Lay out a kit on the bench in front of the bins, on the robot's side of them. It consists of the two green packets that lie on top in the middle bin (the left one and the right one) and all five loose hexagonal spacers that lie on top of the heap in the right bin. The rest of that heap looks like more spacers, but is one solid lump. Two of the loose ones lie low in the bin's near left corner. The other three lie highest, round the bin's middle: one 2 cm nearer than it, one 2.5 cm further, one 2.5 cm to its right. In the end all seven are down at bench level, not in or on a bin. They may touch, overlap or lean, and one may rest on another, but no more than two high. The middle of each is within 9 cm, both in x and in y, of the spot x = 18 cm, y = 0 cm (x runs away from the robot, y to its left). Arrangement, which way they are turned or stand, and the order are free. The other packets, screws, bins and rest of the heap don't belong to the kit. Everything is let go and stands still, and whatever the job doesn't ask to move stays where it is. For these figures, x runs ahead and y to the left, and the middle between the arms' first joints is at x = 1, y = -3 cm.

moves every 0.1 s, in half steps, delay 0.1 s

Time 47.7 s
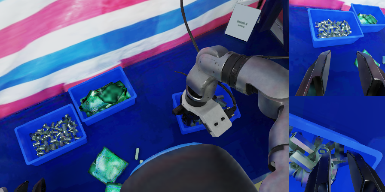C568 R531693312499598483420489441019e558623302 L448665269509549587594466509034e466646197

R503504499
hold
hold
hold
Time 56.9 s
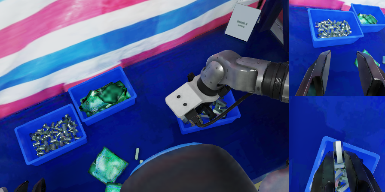C568 R525679309471593478445502583012e574617297 L448665269509549587594466509034e466646197

R416540420487496520490
R431564431489498517490e467574498
R450574453493498512490e471574491
R463570476500500509490
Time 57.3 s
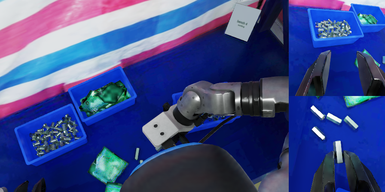C568 R512688293463587468442505581012e568625298 L448665269509549587594466509034e466646197

R478542499504502509490
R488526501
R496508503501500503514
R494500499499498502508
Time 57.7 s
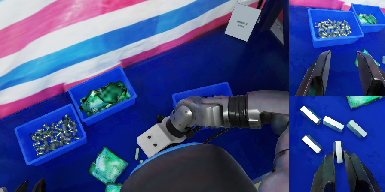C568 R508696292460586469443503582013e565633296 L448665269509549587594466509034e466646197

R496496498499498502505
R495494497
R495494497
R495494497
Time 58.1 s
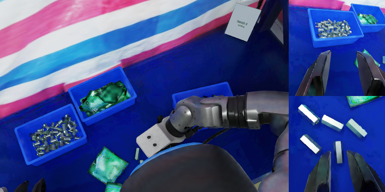C568 R508697292460586469443503582020e565633296 L448665269509549587594466509034e466646197

R494494499
R496494500
R497496501
hold
hold
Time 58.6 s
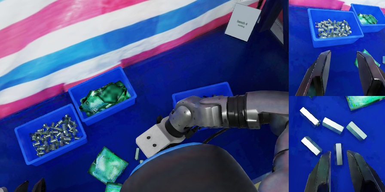C568 R508696291459586469442502581020e565633296 L448665269509549587594466509034e466646197

hold
R504472502499500502500
R505444503498500504500
R528414506484496517500
R546400507473492529500
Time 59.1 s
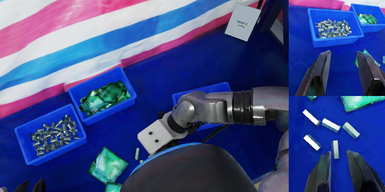C568 R509690293458585468442501581020e568629296 L448665269509549587594466509034e466646197

R558394511467488539500
R555396512465486545500
R543420514474490536500
R528442515481494526500
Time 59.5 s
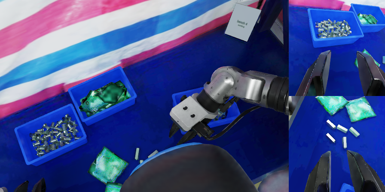C568 R519673295446568451436504577020e578622293 L448665269509549587594466509034e466646197

R513470509491498513500
R506488506494502506500
R505498503
R504500505
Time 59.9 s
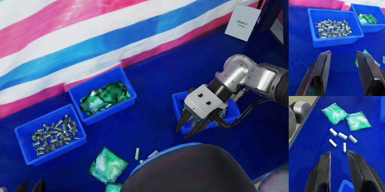C568 R522668296442560445433503574020e580621292 L448665269509549587594466509034e466646197

R503500504
R503500504
hold
hold
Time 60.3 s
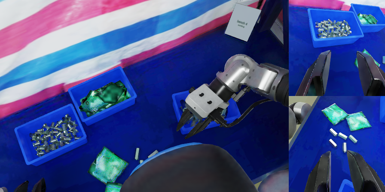C568 R522668296441560446434503575020e580621292 L448665269509549587594466509034e466646197

hold
hold
hold
hold
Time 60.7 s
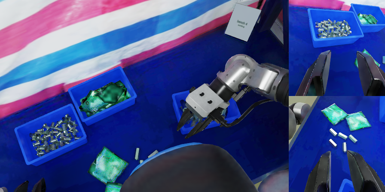C568 R522668296441560446434503575020e580621292 L448665269509549587594466509034e466646197

hold
hold
hold
hold
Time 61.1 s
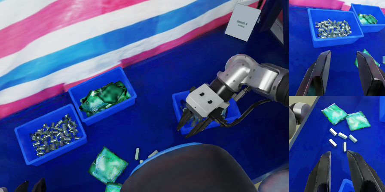C568 R522668296441560446434503575020e580621292 L448665269509549587594466509034e466646197

hold
hold
hold
hold
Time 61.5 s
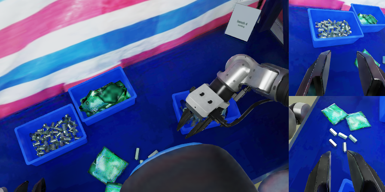C568 R522668296441560446434503575020e580621292 L448665269509549587594466509034e466646197

done
